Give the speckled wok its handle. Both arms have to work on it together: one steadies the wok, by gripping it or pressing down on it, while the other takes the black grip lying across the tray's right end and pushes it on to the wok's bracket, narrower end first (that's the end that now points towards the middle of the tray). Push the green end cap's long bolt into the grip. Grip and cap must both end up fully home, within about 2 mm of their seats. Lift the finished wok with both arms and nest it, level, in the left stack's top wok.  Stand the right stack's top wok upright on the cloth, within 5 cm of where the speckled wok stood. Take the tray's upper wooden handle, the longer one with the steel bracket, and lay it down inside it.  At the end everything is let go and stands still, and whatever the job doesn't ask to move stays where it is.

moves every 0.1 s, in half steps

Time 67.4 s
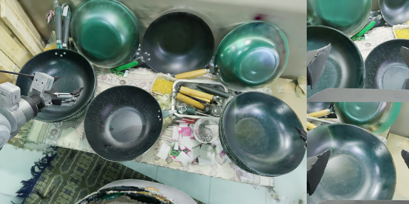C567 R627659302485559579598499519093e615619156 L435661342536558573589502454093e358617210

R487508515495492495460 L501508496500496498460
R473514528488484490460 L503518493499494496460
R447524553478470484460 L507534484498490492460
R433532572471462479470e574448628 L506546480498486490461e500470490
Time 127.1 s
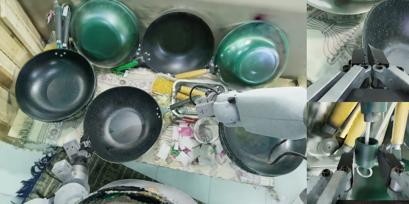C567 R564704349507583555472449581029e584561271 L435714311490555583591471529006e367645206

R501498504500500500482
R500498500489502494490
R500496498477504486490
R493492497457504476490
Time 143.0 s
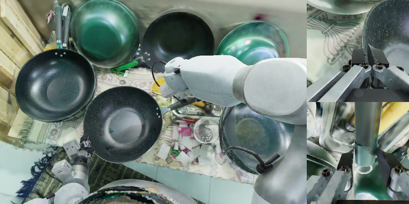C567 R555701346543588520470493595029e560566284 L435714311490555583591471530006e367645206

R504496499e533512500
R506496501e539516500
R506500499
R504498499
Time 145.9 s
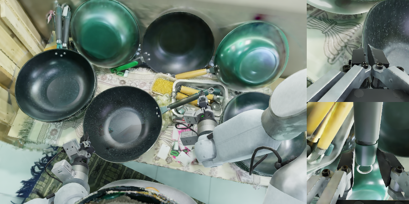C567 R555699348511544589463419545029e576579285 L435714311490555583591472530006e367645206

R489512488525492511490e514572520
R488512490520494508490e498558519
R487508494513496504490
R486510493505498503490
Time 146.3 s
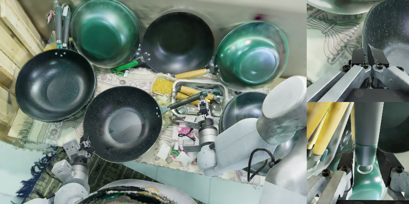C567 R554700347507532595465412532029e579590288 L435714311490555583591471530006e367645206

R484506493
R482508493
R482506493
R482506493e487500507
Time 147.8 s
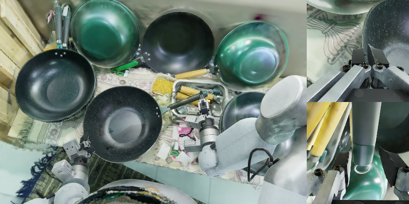C567 R554700347505531595465412531039e578589288 L435714311490555583591471530006e367645206

R495502497
R495504497
R495504497
R496502499
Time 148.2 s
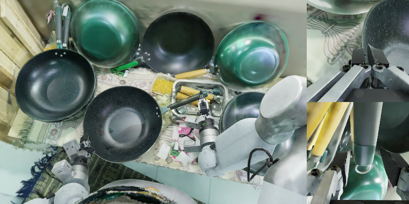C567 R554700347505532595465412531041e577590288 L435714311490555583591471530006e367645206

R483504495496498503500
R470510492492496502500
R451514489488492502500
R438514488489490504500
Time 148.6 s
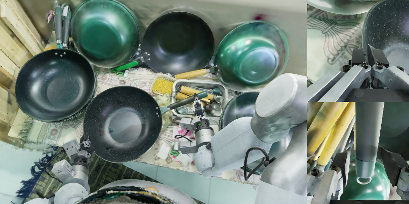C567 R547702345502538593465413536041e574588289 L435714311490555583591471530006e367645206

R447512488491490504500
R459510490490492502500
R480504494494496501469
R490498500500498500469e508502498
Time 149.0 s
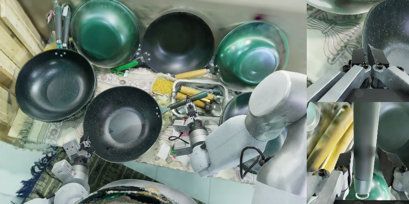C567 R540704344497542591464415538031e571586290 L435714311490555583591471530006e367645206

R498500500500500500477e512506498
R500502500500500500482
R500500500500500500482
R500500500500500500482
R504500501
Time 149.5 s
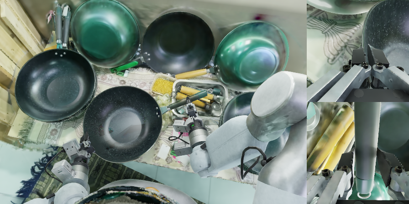C567 R540704344497542591464415538029e572587289 L435714311490555583591471530006e367645206

R511498502
R517496505
R526492507
R534490509
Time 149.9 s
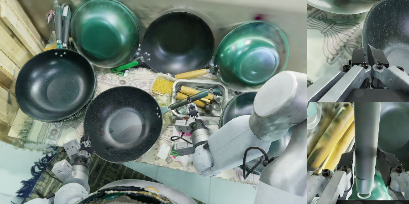C567 R542704344496543590465415539029e573585289 L435714311491555583591471529006e367645206

R542486514
R535488511
R531490510
R524496506483506495490e496448480
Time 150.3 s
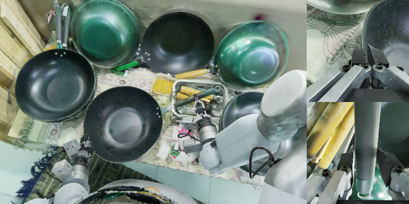C567 R549703345498546589464417542029e573580286 L435714311490555583591471529006e367645206

R517498505463512489490e474410471
R499486506448514484490
R495486505435518482490
R496482509429520479490e427412459
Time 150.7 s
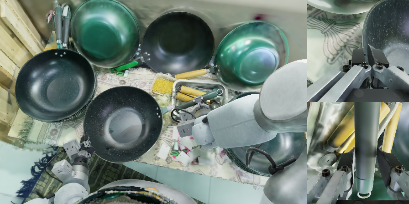C567 R551705343514577563463445575029e563561280 L435714311490555583591471529006e367645206

R498480513424522476490e462464483
R496482511424522476490e494512509
R494478513424522478490
R494480513444518485490e509556535
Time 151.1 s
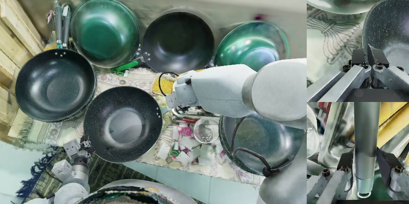C567 R551705342530593523468487594029e560561280 L435714311490555583591471529006e367645206

R493482516465512489490e514550530
R492490520489508498490
R498498509
hold
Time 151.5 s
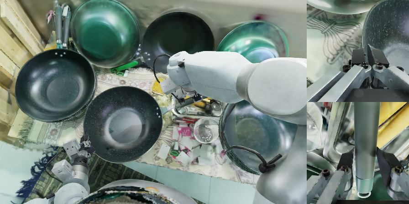C567 R550703344533593513471497596029e561566284 L435714311490555583591471529006e367645206

hold
hold
R496496499
R491494498502502498490
R485496497e519514504
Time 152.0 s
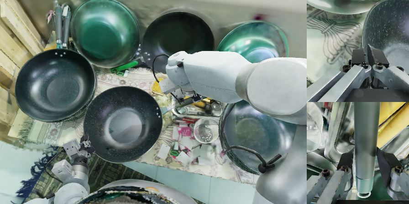C567 R550702344535593513472497596029e561567284 L435714311490555583591471529006e367645206

R481502496e527520505
R476510491
R474508493
R474506493
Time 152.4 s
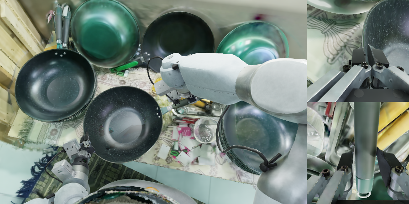C567 R546703343535593513473497596029e563570285 L435714311490555583591471529006e367645206

R472508493e510520508
R468508492e512522508
R467510490
R474508493
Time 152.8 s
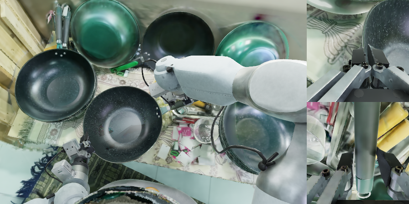C567 R541705342535593513473497596029e564573286 L435714311490555583591472530006e367645206

R470508492
R476506492
R474508491e507516505
R474508491e509514504
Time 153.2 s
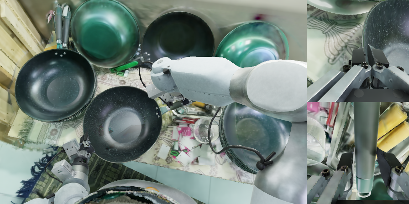C567 R541705342537592514473496596029e563574287 L435714311490555583591472530006e367645206

R474508491497498507490
R474506491497498507490
R474506491497498505490
R474506491497496505490
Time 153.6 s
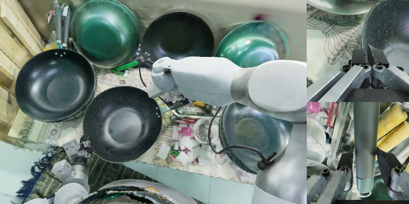C567 R541705342537592513474496596029e564574287 L435714311490555583591472530006e367645206

R474506493497496505490
R474506491497496505490
R474506491499496504490
R485504495497494505490
R495500497497492505490
R495500495497494505516
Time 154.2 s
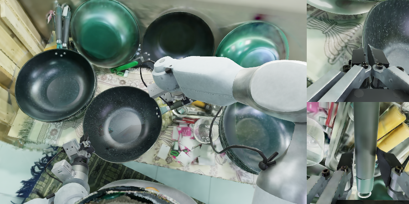C567 R540705342535593514471497596030e565574287 L435714311490555583591472530006e367645206

R495502493498498502516
R495502495498498500513
R498500498500500500505
hold
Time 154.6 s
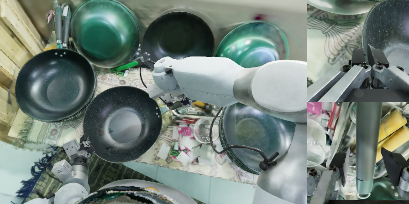C567 R540705341534593513471497596044e565574287 L435714311490555583591472530006e367645206

hold
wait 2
R493482497
R485462495498500502500
R468466492489498535500e580498474
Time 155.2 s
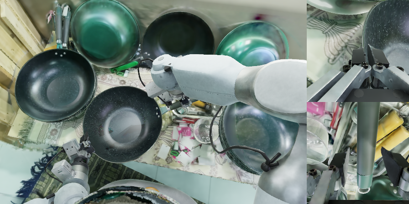C567 R536701340529595511470498595044e568573285 L435714311490555583591472530006e367645206

R455482489479498567500e641532462
R461496489474504585500
R449504490472502593500
R453520491471502589500
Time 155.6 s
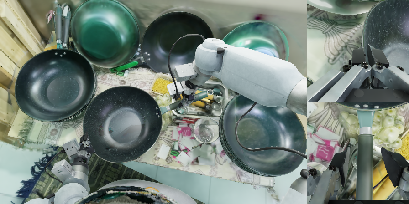C567 R524699337467594491469498595044e594587278 L435714311490555583591472530006e367645206

R458532496473504581500
R460544494480504555500
R467550496488504533500
R464540493495500517500
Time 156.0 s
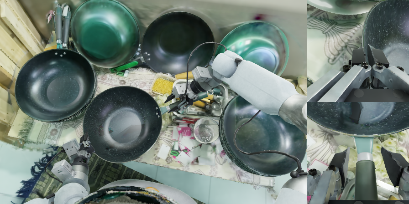C567 R516707335435574481471499596044e599607279 L435714311490555583591472530006e367645206

R472538493
R481518498
R493508497
R500504500502500498464
